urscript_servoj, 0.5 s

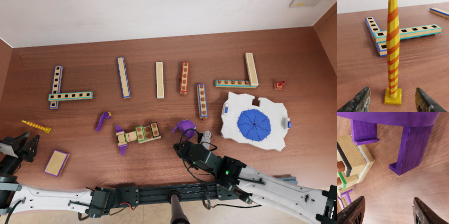R joints 56 63 15 3 3 94, 162 -19 56, 43 56 -71, -44 -56 -70, 46. L joints 75 132 85 -60 75 109, 250 569 72, 91 -32 -26, -33 -94 -1, 41. Camera 72 31 786, 32 -2 -95, -7 -100 0
servoj([0.9798, 1.0928, 0.2681, 0.0458, 0.0570, 1.6414]) # right
rq_move(134) # right
servoj([1.3160, 2.3106, 1.4787, -1.0455, 1.3067, 1.9041]) # left
rq_move(148) # left

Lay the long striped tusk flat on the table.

rq_move(132) # right
servoj([1.2237, 2.2759, 1.4213, -0.8042, 1.3164, 1.6549]) # left
rq_move(149) # left
